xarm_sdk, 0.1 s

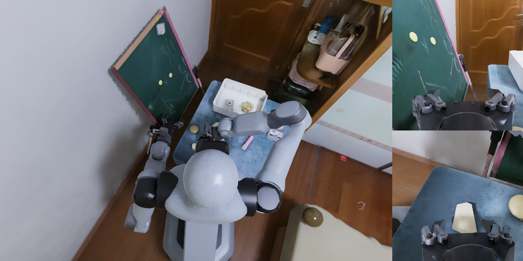R 378 46 31, -1 50 -87, 100 2 0, 74. L 539 202 125, 95 -16 -28, -16 -99 0, 90. Camera -164 29 1289, 46 3 -89, 7 -100 1
right.set_servo_cartesian([377.7, 45.6, 31.3, 179.9, -29.8, 91.0])
right.set_gripper_position(700)
left.set_servo_cartesian([538.7, 201.7, 124.8, 179.7, -73.6, -9.0])
left.set_gripper_position(850)

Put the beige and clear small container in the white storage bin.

right.set_servo_cartesian([378.4, 54.1, 19.4, 179.9, -29.9, 91.0])
right.set_gripper_position(668)
